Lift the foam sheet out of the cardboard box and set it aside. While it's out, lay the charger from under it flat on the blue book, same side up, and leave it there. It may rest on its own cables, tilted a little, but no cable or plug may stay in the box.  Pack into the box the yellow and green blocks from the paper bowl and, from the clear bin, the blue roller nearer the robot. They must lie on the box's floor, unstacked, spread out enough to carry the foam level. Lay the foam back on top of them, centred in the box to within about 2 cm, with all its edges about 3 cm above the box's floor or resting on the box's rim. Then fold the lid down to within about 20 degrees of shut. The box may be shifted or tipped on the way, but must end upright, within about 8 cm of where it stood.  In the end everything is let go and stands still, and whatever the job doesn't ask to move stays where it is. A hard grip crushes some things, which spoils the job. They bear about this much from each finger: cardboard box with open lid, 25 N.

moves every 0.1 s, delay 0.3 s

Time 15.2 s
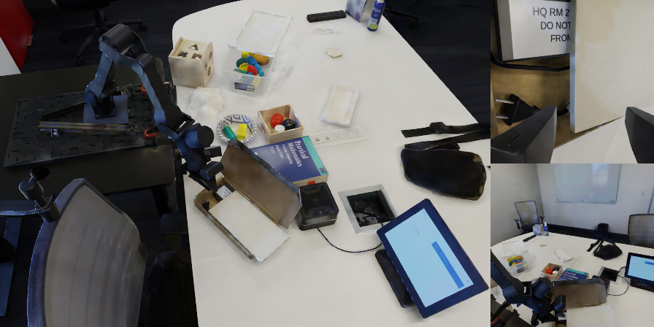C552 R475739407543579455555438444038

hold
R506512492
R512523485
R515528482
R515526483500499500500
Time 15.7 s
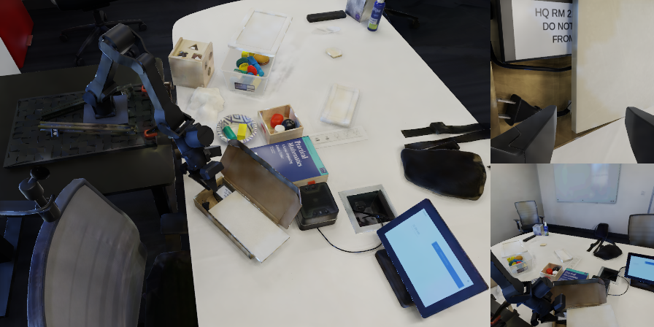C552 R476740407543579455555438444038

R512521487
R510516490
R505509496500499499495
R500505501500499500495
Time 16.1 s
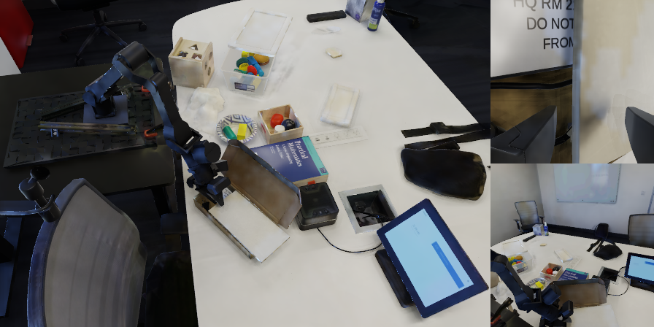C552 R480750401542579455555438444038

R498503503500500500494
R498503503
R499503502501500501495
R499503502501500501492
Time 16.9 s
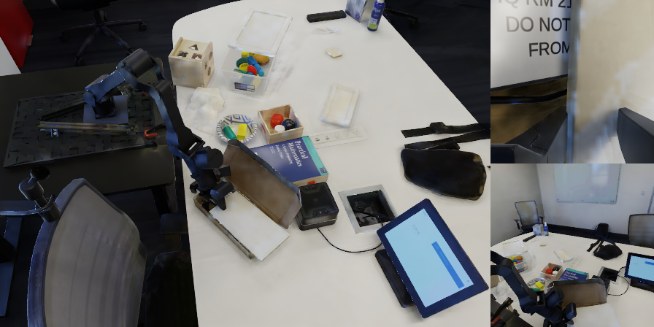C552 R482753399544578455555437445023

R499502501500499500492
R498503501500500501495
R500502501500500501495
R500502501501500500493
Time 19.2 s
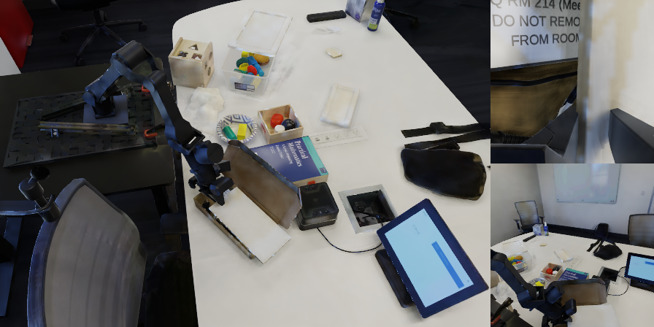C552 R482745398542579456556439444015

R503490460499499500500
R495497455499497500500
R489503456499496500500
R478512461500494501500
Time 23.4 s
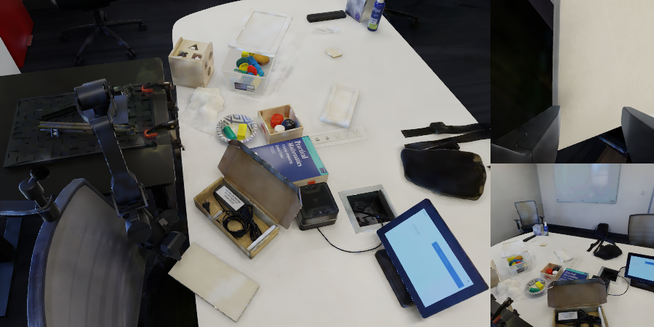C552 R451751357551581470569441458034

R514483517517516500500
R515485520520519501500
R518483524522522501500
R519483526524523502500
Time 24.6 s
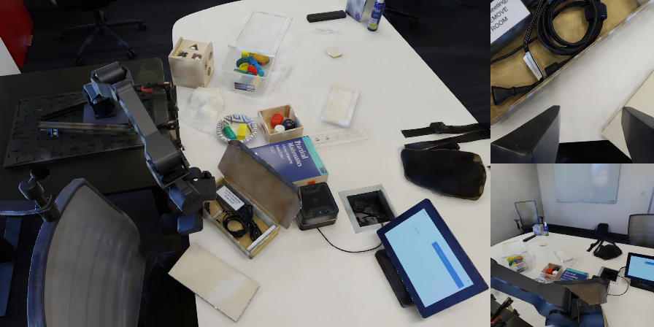C552 R470726380534594506510502401034

R518517536510528502505
R518521538510530502509
R519522539509531503506
R516519533507526502507
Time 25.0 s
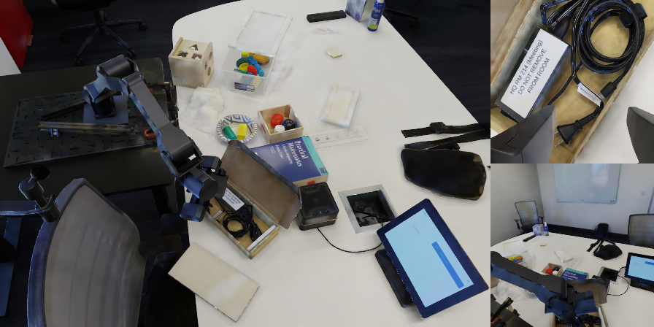C552 R478730394534593511469522408041

R512516527506521502500
R506508513503511501500
R502502504501503500500
hold
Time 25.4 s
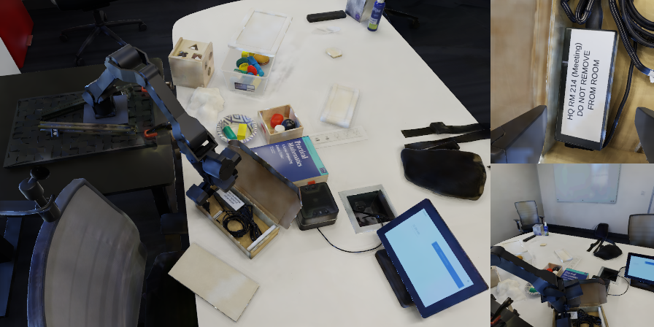C552 R484738409533594507436528429049

hold
hold
hold
hold
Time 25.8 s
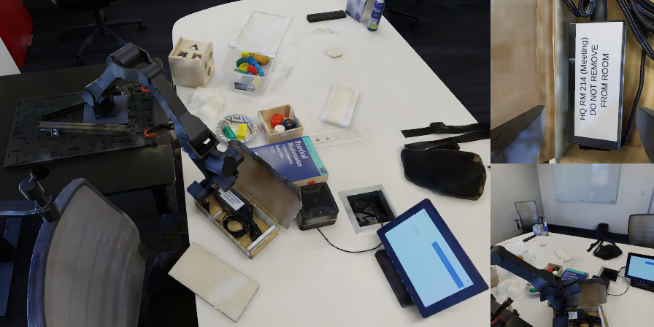C552 R485739411533594506431529434050

hold
R503514499
R507528497500501500500
R508531498
R506527500
R504519499
R504514501
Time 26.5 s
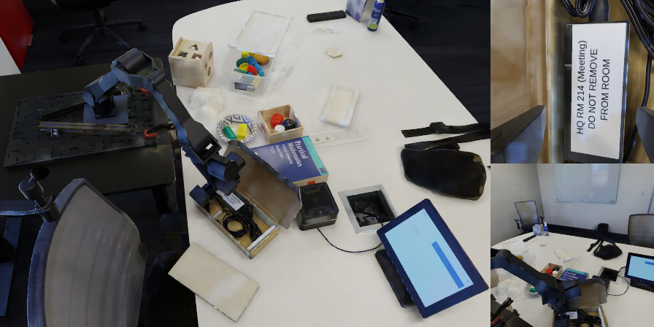C552 R486744411533594506431529434050

R502509501
R501507500
R500506499
R500506500
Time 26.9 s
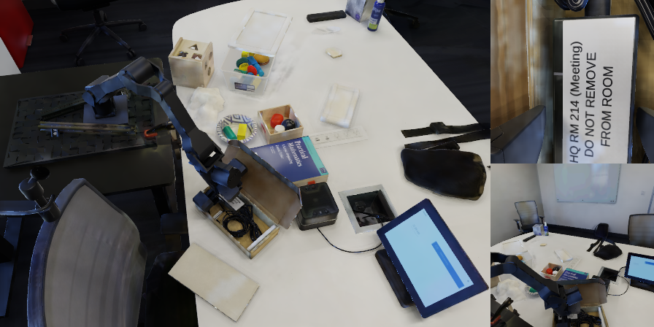C552 R488753411533594506431529434050

R500504500
hold
R499501498498501502500
R497501496497501503500
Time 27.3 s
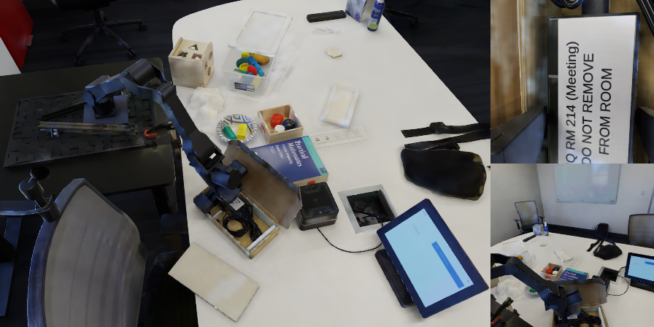C552 R488755411534594506431529434050

R496500496497500503500
R495500496497500503500
R495500495497500503500
R495500495496500504500
R496500496498500503500
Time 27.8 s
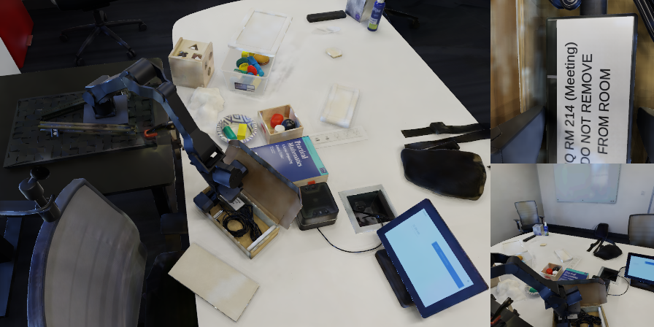C552 R488754410532595504430526433051

R498501498
R498501499
hold
R498501499
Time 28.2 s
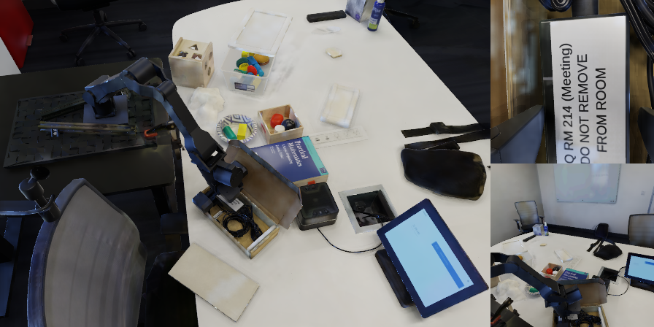C552 R487754409528596501430521432052

R499501499
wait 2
R499502499500499500500
R499503499500498500500
R500504499499496500500
R500504499499496500500
R499503499
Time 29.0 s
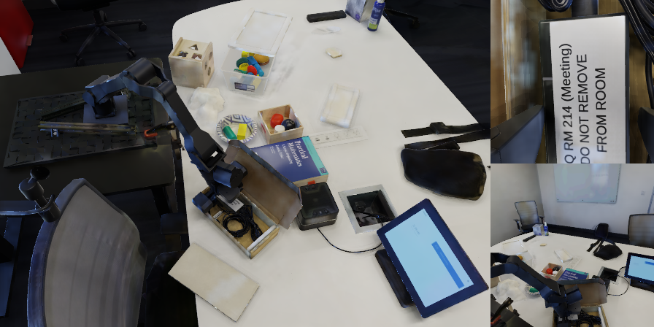C552 R486754409528596501430521432052

hold
R501499500500500500460
R501499500500500500460
R501499499500500500460
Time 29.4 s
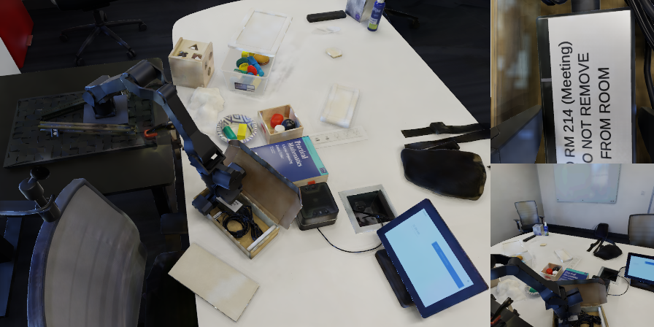C552 R486756409528596501433520429052

R501499499500500500460
R501499500500500500460
hold
hold
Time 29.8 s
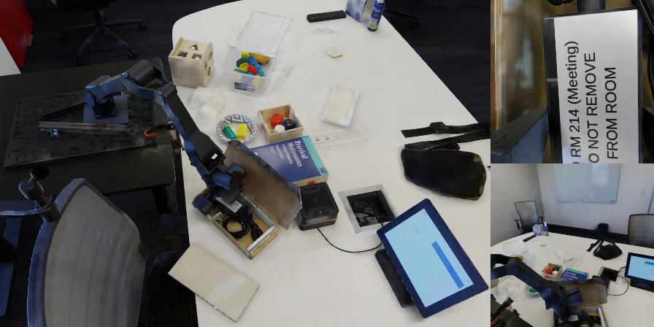C552 R486756409528596501433520429046

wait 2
R500492500
R500483500
R500472501
R501463500
R501457501
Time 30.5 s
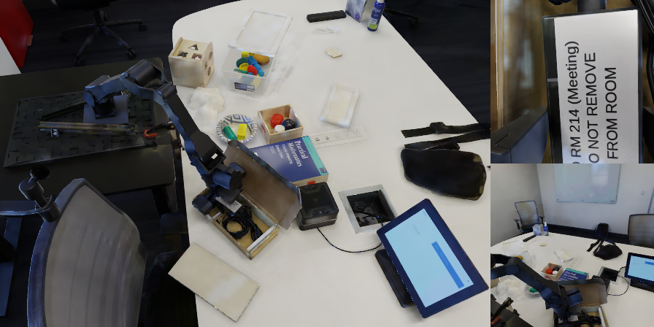C552 R485755409526596501432520429046

R501453501
R501450500499500498490
R502448499498500497490
R504444497496500495490
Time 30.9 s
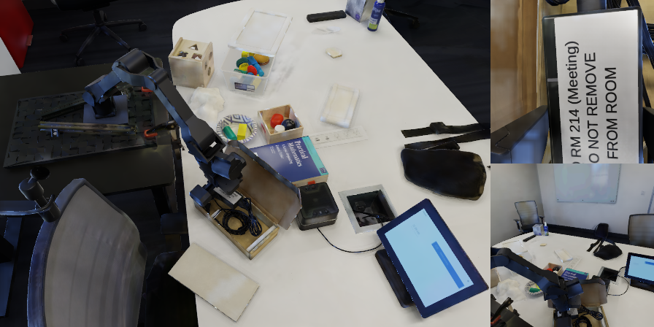C552 R485741408526596501432519429046

R504442495495500494490
R505441494494500493490
R505440494493500493490
R505440495493500493490
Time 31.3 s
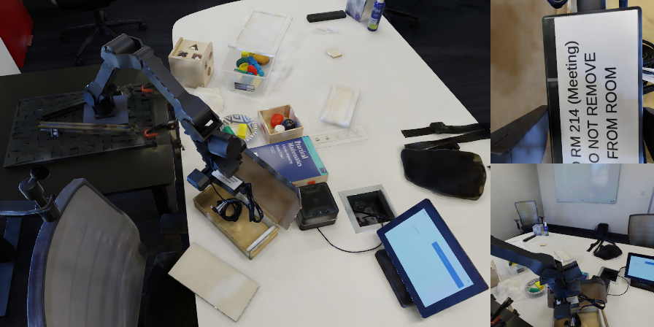C552 R486723407529596499433520429046

R505439495493500492490
R505439495493500492490
R504439494494500492490
R504440494494500493490
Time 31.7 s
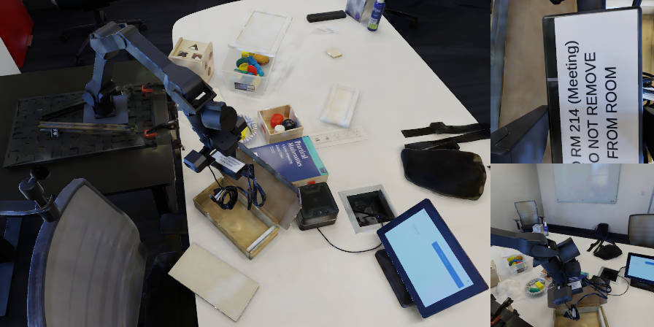C552 R488697404539592489434519427046

R504441494493500493490
R504450496494500494490
R503460497495500495490
R502477499498500497490
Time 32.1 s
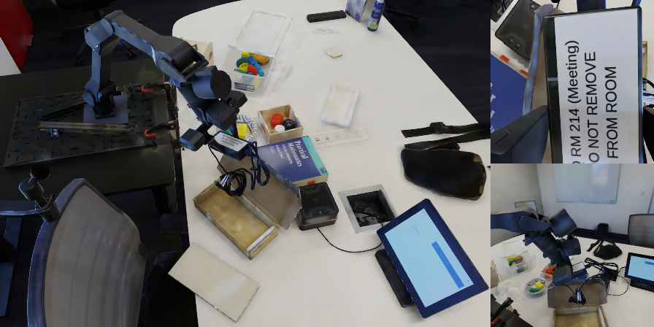C552 R490674401547586482436519426046

R501492501
hold
hold
R501498501
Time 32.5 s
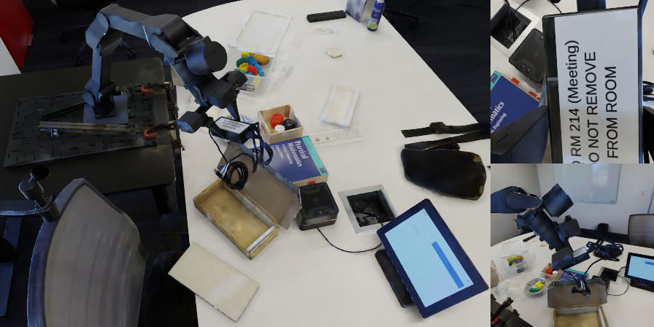C552 R491661399551583477436518425046

R501497501
R501498501
hold
hold
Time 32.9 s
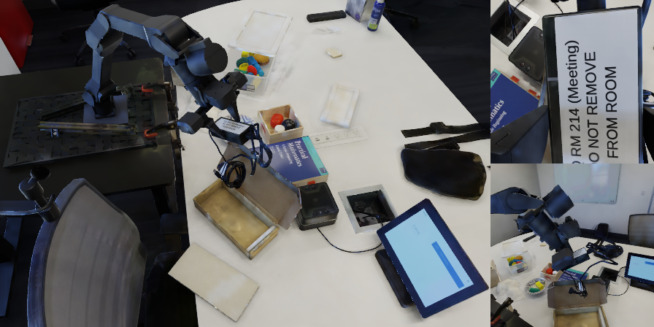C552 R491662400551583477436519425046

hold
hold
hold
hold
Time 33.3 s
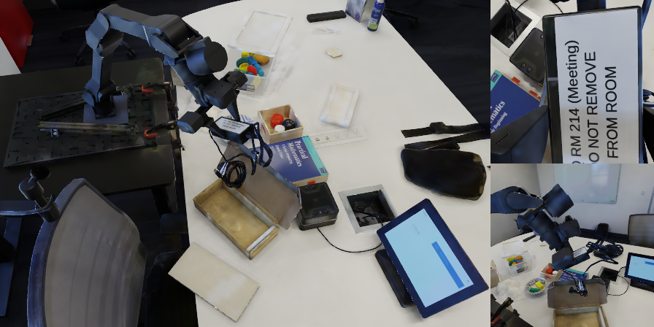C552 R492661400552583477437519425046

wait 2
R513500511498495498490
R526500523496490496490
R538500535494486494490
R541498538493485493490
R544499540493484493490
R544498540493484493490
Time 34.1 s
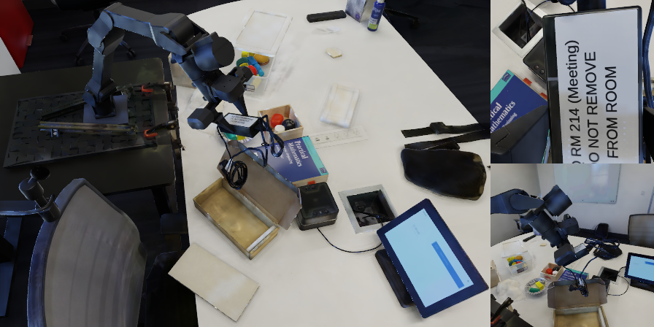C552 R496661404555581479442519421046

R543501540494484493490
R542504539494484493490
R538515536494485496490
R535525534494485498490
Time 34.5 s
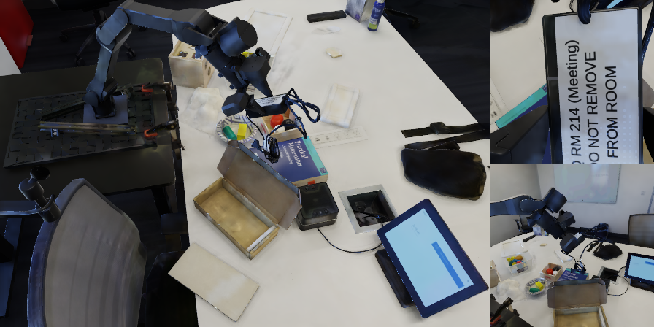C552 R514661420567573485463515409046

R527536528495487501490
R521543524496488503490
R516549519497490505490
R514549518497491506490
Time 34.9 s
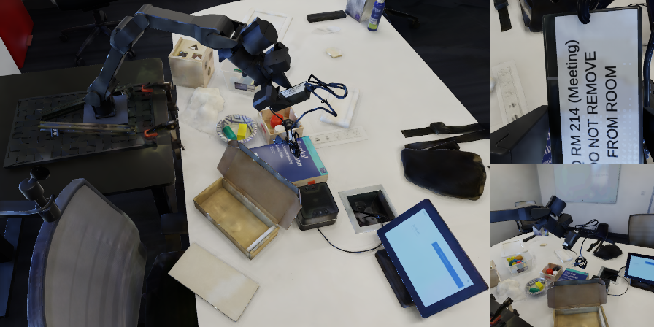C552 R530669436573568496487509401046

R513550518497491506490
R513549517497491505490
R512548516497491505490
R510549516497492506490
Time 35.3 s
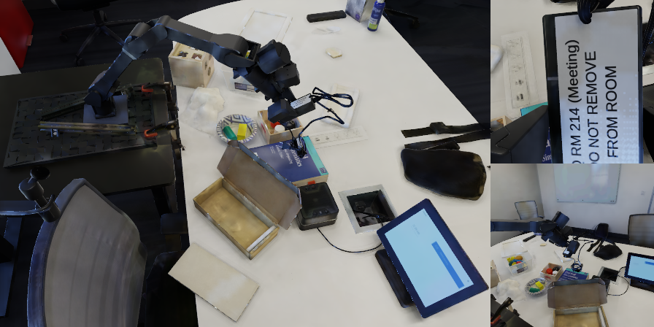C552 R536686443569572503499505400046

R502547513499495509490
R497545511500496511490
R489543508501499513490
R484542505502501514490
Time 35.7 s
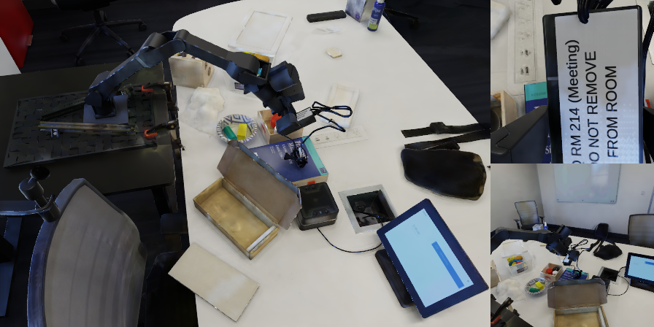C552 R540708451561578509512502401046

R481540504502502515490
R479538503503502515490
R478537504503502515490
R479537503503503515490
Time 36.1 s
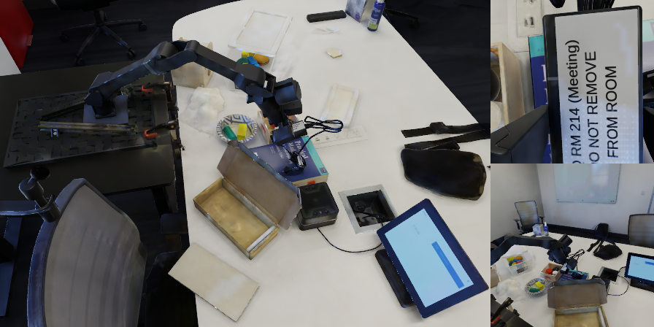C552 R535724454546588511513506401046

R486529502502502511490
R491523501501501507490
R496515500
R499511500
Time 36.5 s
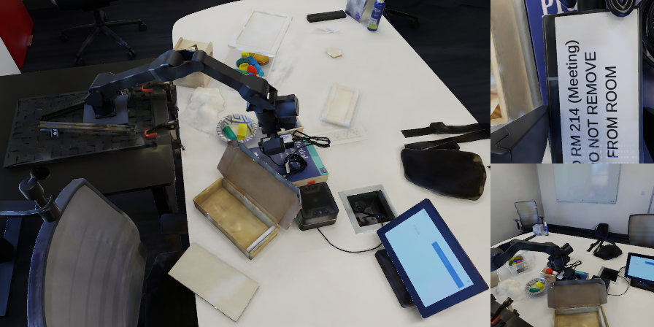C552 R526738455528595513508512401046

R500507500
R499503500
R499501500500500500515
R499501500500500500515
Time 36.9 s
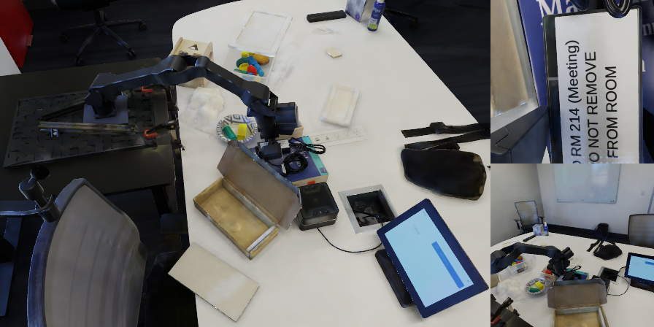C552 R525743455525596514507513401046

R499500500500500500514
hold
R499503500
hold
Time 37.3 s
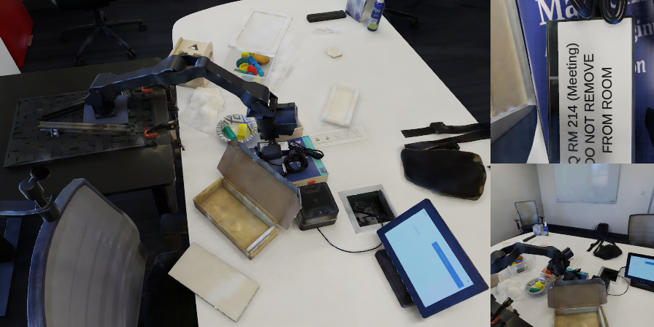C552 R525743455525596514507512401060

hold
hold
hold
hold
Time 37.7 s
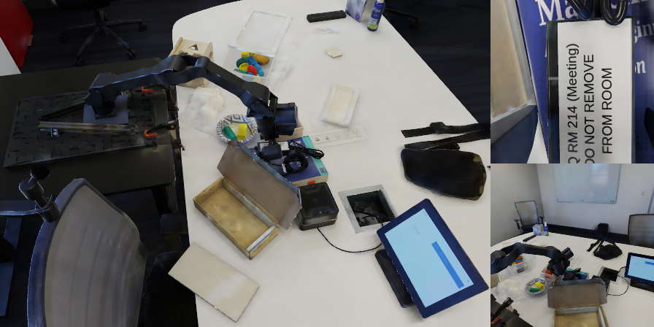C552 R525744455525596514507512401059

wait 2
R500483501
R501468502
R500460506499497500500
R498462508498494500500
R492475512497487501500
R489485514495483501500
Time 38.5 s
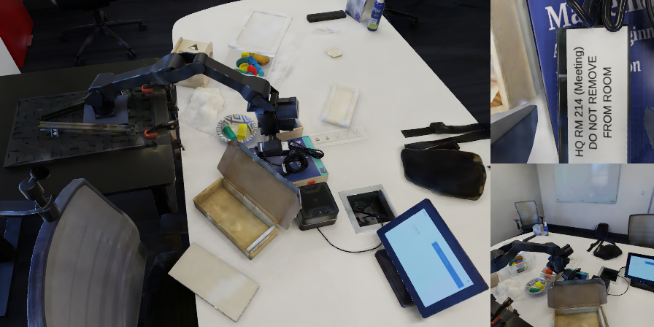C552 R525736456524596514508512401059

R487494514495481501500
R486499514495482502500
R485502516494478502495
R482505519493475502495
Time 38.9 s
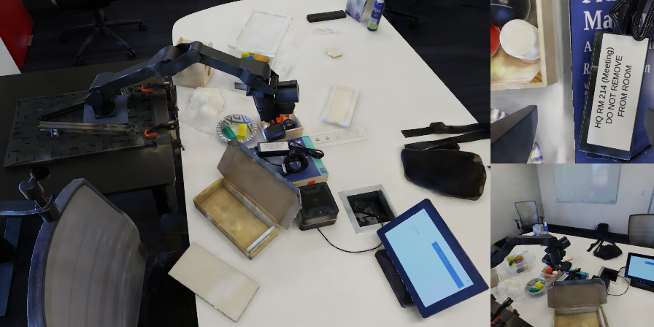C552 R522727461521597514526509404059

R478506524493469503494
R475506526492466503500
R474506525491464503495
R473507526491464503500
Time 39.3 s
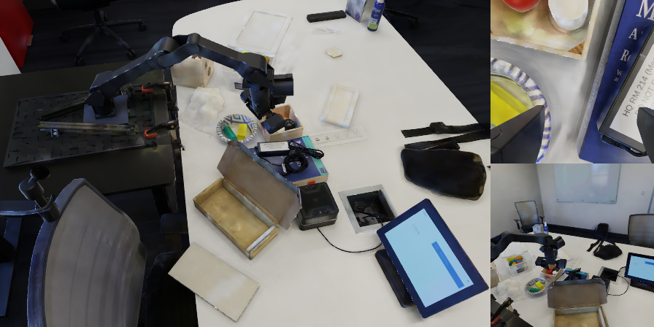C552 R517727466515598513551504414051

R474507526491464502500
R474506525491465502500
R479505520493472502500
R485504515495479502500
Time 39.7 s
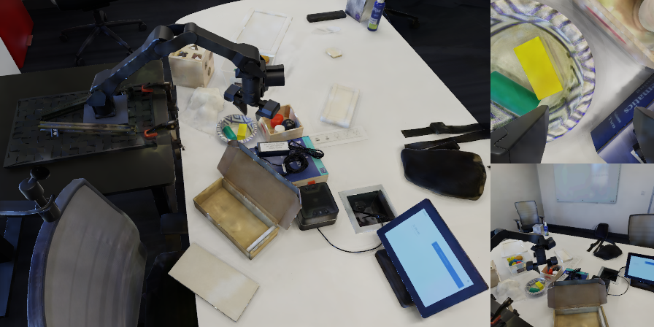C552 R505729478504600507589500454046

R493501507497490501500
R498499502498496500500
hold
hold
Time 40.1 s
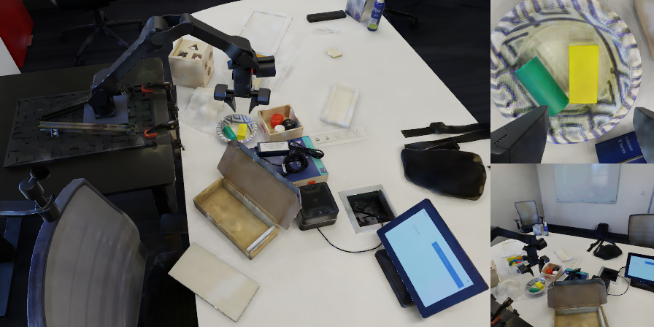C552 R499731485500600501599500487046

hold
hold
R501515501500501500496
R501530500
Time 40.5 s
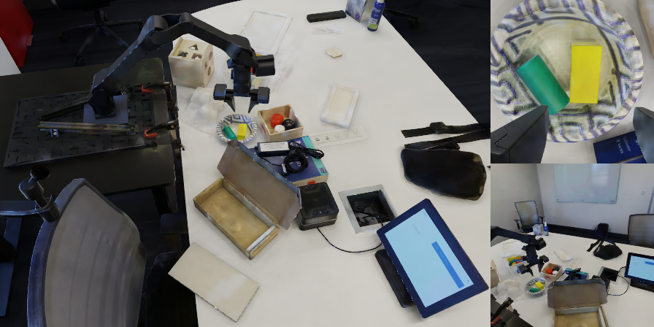C552 R498731486500600499600500491046

R502543501
R501547501500501500500
R502540501
R500531501
R501524500
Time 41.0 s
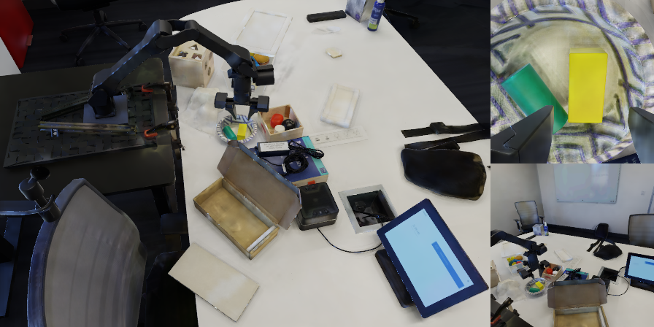C552 R498743486500600499599500490041

R501523500
R500514500
R501504500
R501500500501500500495
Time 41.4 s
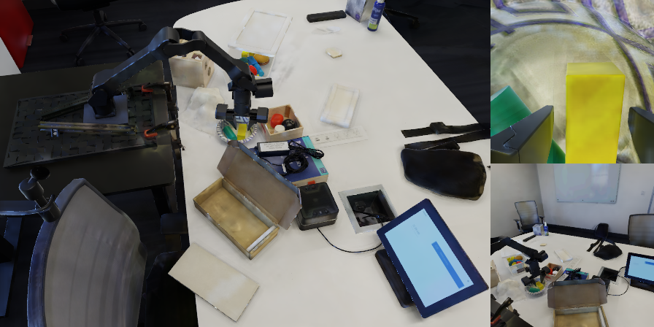C552 R498755486500600499599500489041

R501500500500500500495
R501500501500500500490
R500500501500500500490
R499500500500500500490
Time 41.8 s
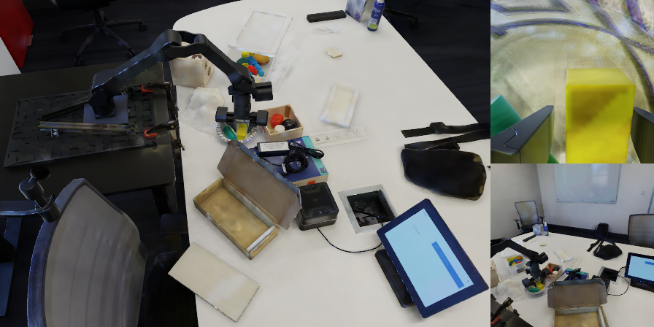C552 R498758486500600500599500489036

R499501500500500500490
R500500500500500500495
R500500500500500500495
R500500499500500500495
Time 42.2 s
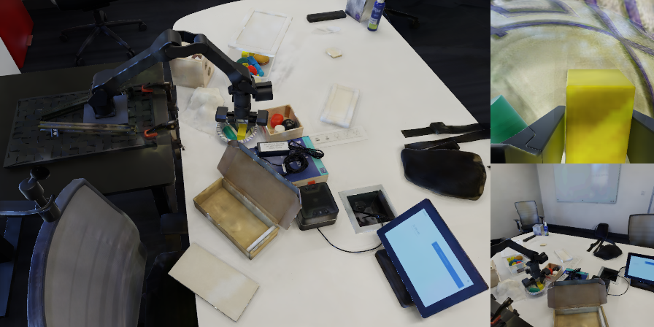C552 R498757486500600500599500489028

R500500500500500500505
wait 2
R500483500
R500464500
R498453497500501500500
R495450495500502500500
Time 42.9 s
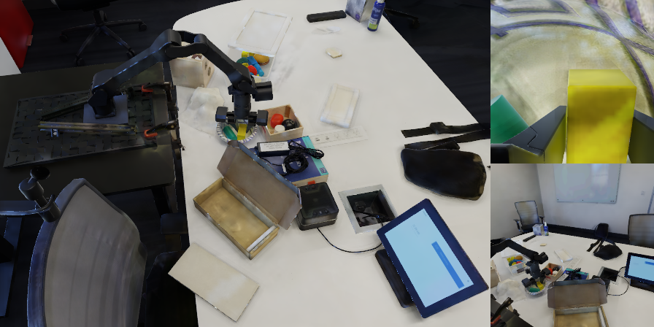C552 R498757486500600500599500489027

R487457484500507500500
R480463476500511500500
R473477466500515500500
R469486461500517500500
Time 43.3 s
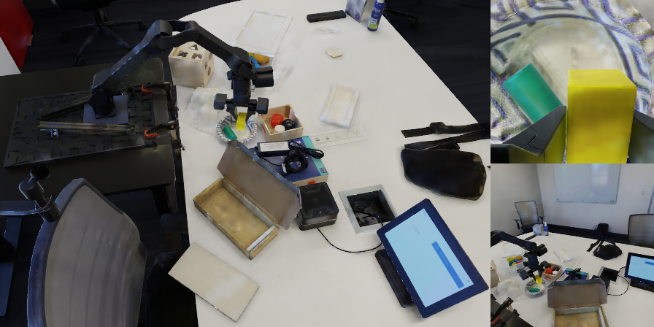C552 R497739484500600500599500486027

R461491453500521500500
R456492446501524500500
R458492445501523500500
R462493448500521499500
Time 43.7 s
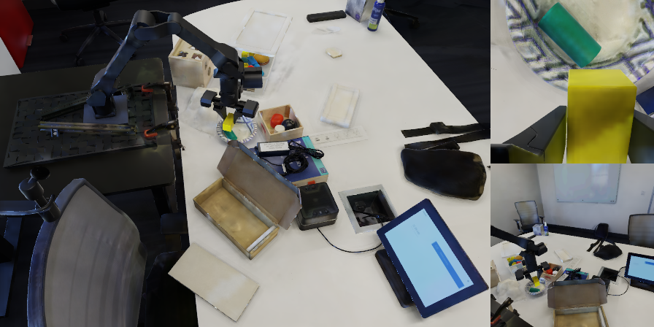C552 R486730470499600500594500466027

R474494448500518499500
R484495445500515500500
R501496444499510500500
R512499445499506500500
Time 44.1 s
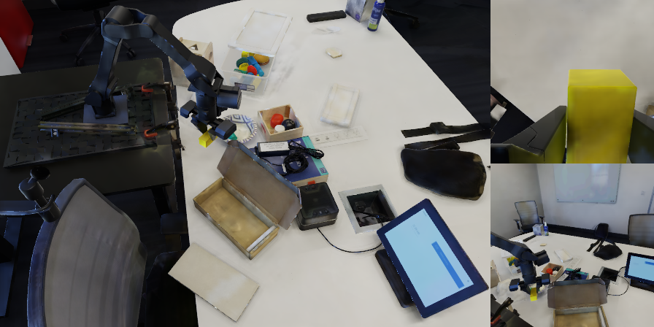C552 R470727449500600500579500438027

R524501444
R530501441
R528501452
R522501463
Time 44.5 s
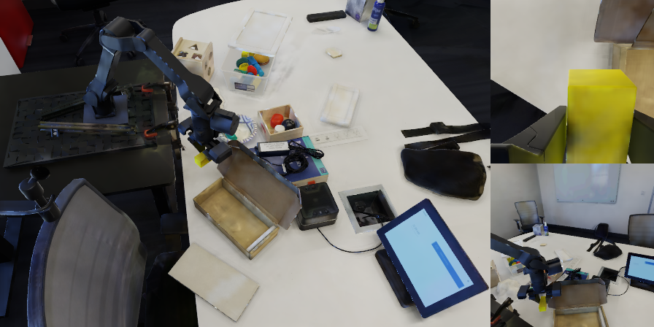C552 R471726427500600500569500428027

R511501482
R504500494
R500500500
hold
